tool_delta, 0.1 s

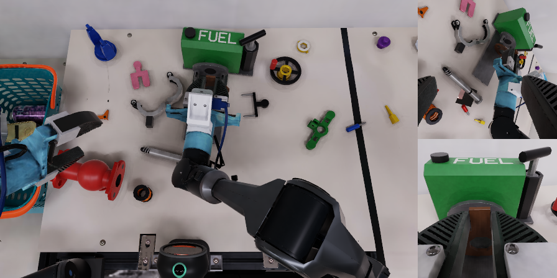R -1 624 321, 14 23 96, 99 -2 -14, 21. L -229 504 150, 48 64 60, 57 -75 34, 94. Camera 709, -1 96 28, 100 1 0

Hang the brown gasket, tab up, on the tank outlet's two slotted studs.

R505498500500500502479 L500500500500500500500
